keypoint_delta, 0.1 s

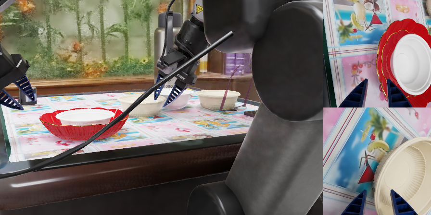R 2 171 1067, -45 88 16, -76 -47 45, 32. L -293 134 787, 33 71 63, 81 -55 20, 25. Camera 222, 0 18 98, 100 0 0

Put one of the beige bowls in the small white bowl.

R498502499476485516524515487 L500500500504497501496502499
